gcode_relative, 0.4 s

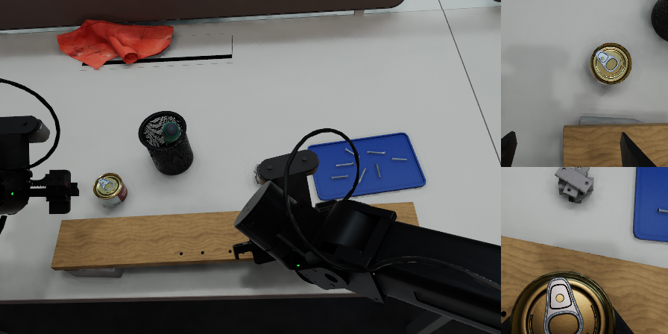R 254 -20 115, 56 14 -81, 25 -97 0, 52. L 292 352 143, 48 0 -88, 1 -100 1, 66. Camera -3 -10 691, 53 7 -85, 3 -100 -7

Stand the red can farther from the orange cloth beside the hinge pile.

T1 G91 G1 X48.1 Y8.7 Z-8.3 A-0.1 B0.1 C0.1 S41.6
T2 G91 G1 X0.0 Y0.0 Z0.0 A0.0 B0.0 C0.0 S66.5
